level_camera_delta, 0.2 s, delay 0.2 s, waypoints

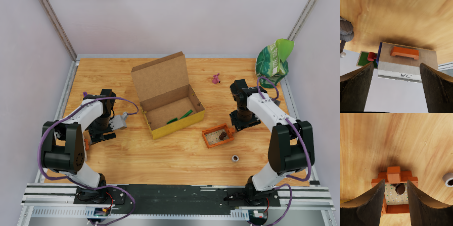R 279 887 438, 25 97 6, 25 -1 -97, 37. L -356 890 401, -35 93 -4, 40 11 -91, 71. Camera 956, -1 87 50, 100 1 0

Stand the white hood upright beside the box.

R500501500500499500501 L496506489485512507501
